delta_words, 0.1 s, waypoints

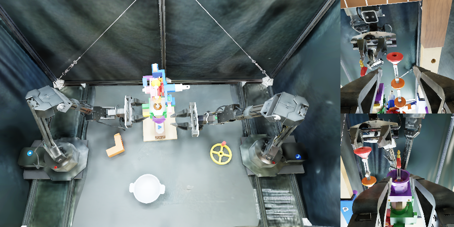R 25 869 377, -100 1 -6, 6 1 -100, 26. L -87 896 442, 100 -2 9, -9 -7 99, 48. Camera 1043, 1 90 43, 100 -2 0

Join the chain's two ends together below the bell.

R up 1 tipaway 0 close 1 L left 1 down 2 near 3 tipaway 0 open 1
